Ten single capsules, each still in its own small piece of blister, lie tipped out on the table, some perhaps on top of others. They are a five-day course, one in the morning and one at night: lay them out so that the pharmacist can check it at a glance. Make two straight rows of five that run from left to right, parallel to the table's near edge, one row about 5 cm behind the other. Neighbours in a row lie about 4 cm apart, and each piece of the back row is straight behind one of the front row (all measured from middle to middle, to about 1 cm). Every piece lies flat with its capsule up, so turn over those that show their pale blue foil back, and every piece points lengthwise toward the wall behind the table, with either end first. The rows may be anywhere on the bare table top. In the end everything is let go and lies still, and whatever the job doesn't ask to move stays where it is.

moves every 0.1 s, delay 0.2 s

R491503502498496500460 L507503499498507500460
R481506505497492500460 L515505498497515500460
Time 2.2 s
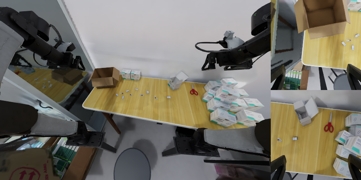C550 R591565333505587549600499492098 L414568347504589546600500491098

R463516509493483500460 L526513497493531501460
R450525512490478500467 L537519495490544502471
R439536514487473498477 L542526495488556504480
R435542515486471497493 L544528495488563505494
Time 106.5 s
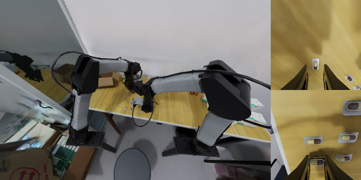C550 R513638317498600500523500597025 L487634357504600501565498424026

R509504494498499497500 L498495495498502503500
R509504493498499497500 L499495495
R508503494498499497500 L499497495
R506501496 L499500495
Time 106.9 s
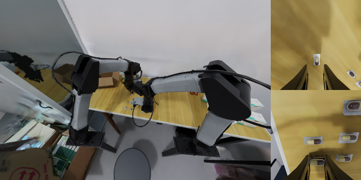C550 R513639317498600500523500597025 L486633357501600500563499422026

R503500498 L499501497
R502500498
R502500499
R501500499
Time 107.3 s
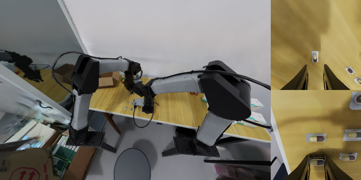C550 R515640316500600499522501598025 L485633355499600498562499422026

hold
hold
hold
R500500500501500500518 L502504503
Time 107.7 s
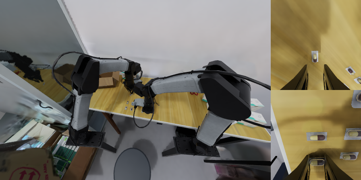C550 R515640316501600498522502598025 L485633355499600498562499422026

R500500500501500500518 L502509504
R498493501500500500512 L502514504
R496484503 L502517503
R495475503 L500516501
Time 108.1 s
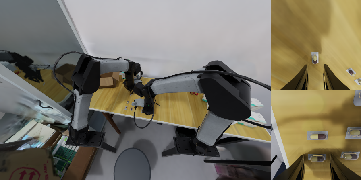C550 R516640315501600498522502598042 L485634356499600498562499422026

R494469505 L498515498
R496474504 L497512498
R498481502 L498508499
R498487502 L499505499
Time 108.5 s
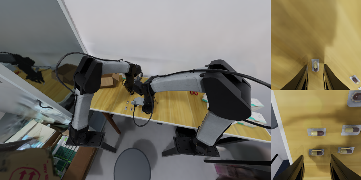C550 R515636316503600497522502598042 L486638356499600498562499422026

R497489503 L498505498
R496490504503500503500 L497505498
R495490504503500503500 L497504498
R495490504503500503500 L499502499
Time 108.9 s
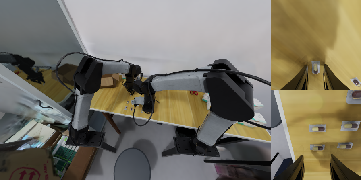C550 R516634315504600496522503598042 L486639356500600499562499422026

R495493504
R497497502
hold
hold
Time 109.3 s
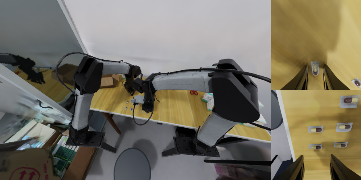C550 R515632316501600499522501598042 L486640356499600498562499422026

hold
R506488500500504501500 L499500500500500500494
R511476500500509502500 L499500500500500500494
R527465503501520504500 L500500500500500500488
R540461506502531506500 L500499500501501500488
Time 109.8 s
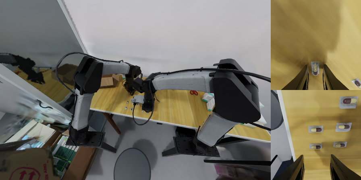C550 R515630316500600499522501598042 L486640356499600498562499422023

R557464509502542508500 L500499500501501500490
R567471507501548508500 L500499501501500500493
R571474505501550508500 L500487500500500499495
R569472507502551508500 L500474500500500499495
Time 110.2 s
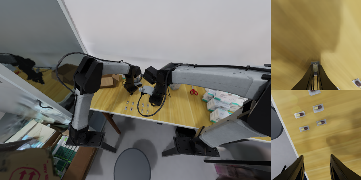C550 R527616320492599508550497587042 L485640356499600498562499422008

R560474507503546507500 L505459484500488500495
R553478506502541506500 L512444468501476499495
R538486504501531504500 L520451444502463499504
R529489505501524503500 L526464427502456498500
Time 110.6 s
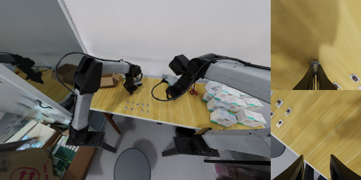C550 R549604322491598519586498551042 L485636354498600497565499424007

R515493504501514502500 L522491422500453499500
R507496504501508501500 L519511429499452500500
R503498504500505501500 L516522453501460499500
R502499505500504501500 L515525472503468497500
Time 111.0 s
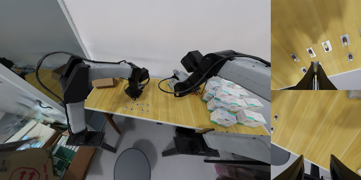C550 R558601322493597522595500531042 L493629330497600498586501448007

R502499506501503501500 L513519491504478495500
R502500506 L511515501503485494500
R501500505 L510507505503491495500
R499500505 L507503503502494497500
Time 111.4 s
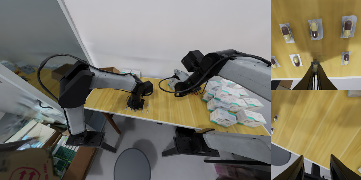C550 R558600322493597522596500529042 L494638319496600498596504472007

R499500504 L505501501501496498500
R499501504 L502501500500497499500
R500501502
hold
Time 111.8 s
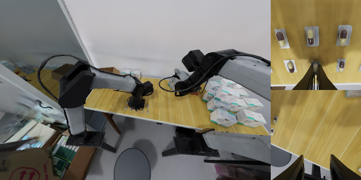C550 R558600323493597523596501528042 L496639320499600500597501477007

hold
hold
hold
L500500499499500500523
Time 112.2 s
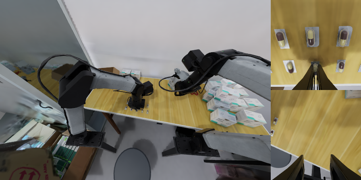C550 R558600323493597523596501527042 L497639320500600500598500478007

L500500499499500500523
L500486500499500500514
L500473499
L496447502506500499500
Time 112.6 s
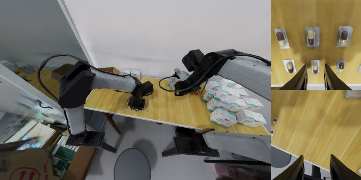C550 R558600323493597523596501527042 L496639320499600500598501479029

L492424505512500497500
L482424509519500496500
L475435512523500496500
L475455511520500499500
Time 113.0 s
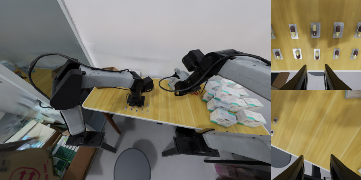C550 R558600323493597523596501527042 L496627320501600504598500479029

L477470509515500502500
L487482508510500502500
L491488506506500502500
L494491504505501501500
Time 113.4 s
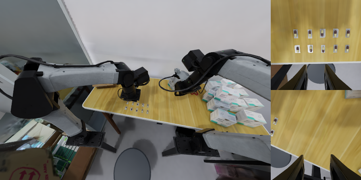C550 R558600323493597523596501527042 L490613323506598520598499479029

L495492503504501501500
L496492503504501500500
L497492503504501500500
L497492503503501500500
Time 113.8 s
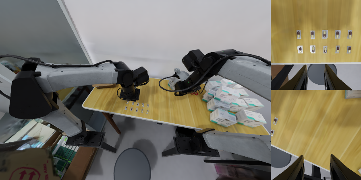C550 R558600323493597523596501527042 L489612323504598521598500480029

L498495502
L499497501
hold
hold
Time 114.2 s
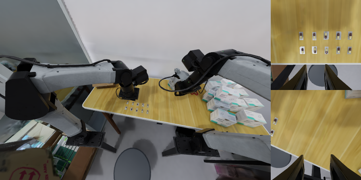C550 R558600323493597523596501527042 L488611324504597524598501480029

L502499500
L502499500
L502499500
L502499500
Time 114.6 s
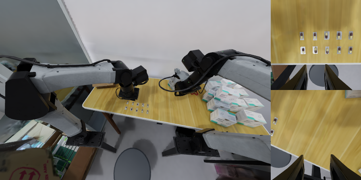C550 R558601323493597523596501527042 L488611324504597524598501479029

L502499500
L502499500
L502499501
hold
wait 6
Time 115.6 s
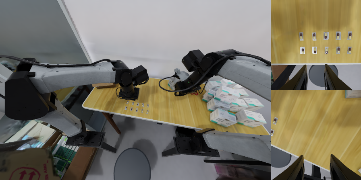C550 R558601323493597523596501527042 L488610324504597524598501479029

hold
hold
hold
hold
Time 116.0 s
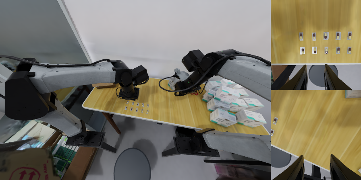C550 R558601323493597523596501527042 L489610324504597524598501479029

done
